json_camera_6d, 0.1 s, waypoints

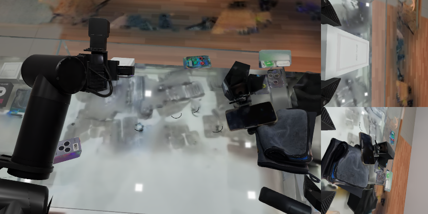R 384 151 636, -13 -41 90, 98 -18 6, 103. L -148 -123 865, 5 -15 99, 100 6 -4, 92. Camera 804, 0 -50 -87
{"right": {"position": [0.384, 0.151, 0.636], "rotation": [-0.134, -0.893, -0.429, 0.982, -0.177, 0.062], "gripper": 0.103}, "left": {"position": [-0.148, -0.123, 0.865], "rotation": [0.055, -0.986, -0.154, 0.997, 0.063, -0.042], "gripper": 0.092}}

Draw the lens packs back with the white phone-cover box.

{"right": {"position": [0.384, 0.151, 0.636], "rotation": [-0.134, -0.893, -0.429, 0.982, -0.177, 0.062], "gripper": 0.103}, "left": {"position": [-0.157, -0.077, 0.846], "rotation": [0.060, -0.983, -0.176, 0.997, 0.067, -0.034], "gripper": 0.051}}
